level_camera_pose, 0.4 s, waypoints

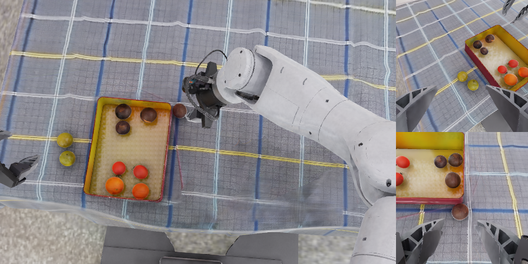R -14 965 314, -50 87 5, 10 0 99, 51. L -368 864 188, 35 82 46, 80 0 -61, 75. Camera 1035, 0 97 25, 100 0 0
R497741328450587505510500599051 L408716297535582546580500439075

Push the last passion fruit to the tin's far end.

R489754329450586505510500600046
